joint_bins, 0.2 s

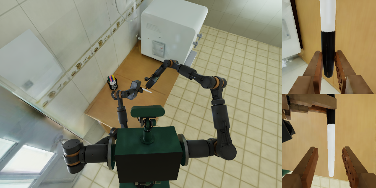R joints 50 93 121 52 -3 59 -42, 506 -42 219, -5 42 -91, 84 -48 -27, 25. L joints 13 126 84 90 16 -94 -65, 524 25 179, 62 -36 -70, -61 35 -71, 12. Camera -119 46 1204, 49 -3 -87, -5 -100 1

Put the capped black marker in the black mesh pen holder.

133 125 129 126 128 135 128 93 128 128 128 128 128 128 128 0
